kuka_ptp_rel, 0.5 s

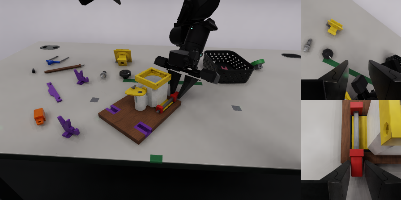R joints 28 139 95 -63 -28 -118, 291 -71 29, -42 28 -86, 59 81 -2, 22. L joints -46 89 77 -36 -25 -66, 355 79 265, 69 -10 -72, 33 -84 44, 30. Camera -110 -2 301, 80 2 -60, 4 -100 2

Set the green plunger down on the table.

R: PTP_REL {A1 -5.95, A2 -4.55, A3 0.85, A4 -4.53, A5 -0.54, A6 1.20}
R: GRIP(62.3)
